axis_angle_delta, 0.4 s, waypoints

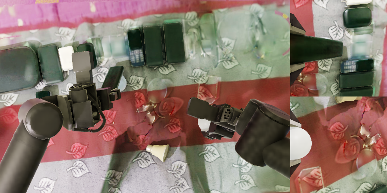R 283 -182 78, 8 23 -97, 95 -33 1, 56. L 360 117 129, 31 -20 -93, 5 -97 22, 49. Camera 185 10 1130, 16 0 -99, -1 -100 0

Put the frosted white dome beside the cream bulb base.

right position: -4.6 2.7 -0.3; rotation: -0.02 0.00 1.00 6.3; gripper: 1.5
left position: -0.2 0.6 2.9; rotation: -0.17 -0.92 -0.34 2.2; gripper: 0.6
